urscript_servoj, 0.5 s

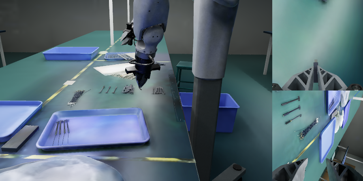R joints 35 -52 -113 -88 -23 -17 -76, 409 -288 213, 41 82 -41, -1 45 89, 22. L joints -27 -52 64 -129 -97 19 15, 279 94 83, 16 -30 -94, -89 -45 0, 4. Camera 221 1009 398, 8 -94 -34, -100 -8 -1
servoj([0.6166, -0.9044, -1.9778, -1.5338, -0.3997, -0.2894, -1.3328]) # right
rq_move(188) # right
servoj([-0.4669, -0.9025, 1.1224, -2.2546, -1.6923, 0.3272, 0.2560]) # left
rq_move(242) # left

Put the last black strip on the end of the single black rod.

rq_move(186) # right
servoj([-0.3071, -1.1647, 1.0007, -1.8507, -1.5924, 0.3534, -0.0075]) # left
rq_move(255) # left
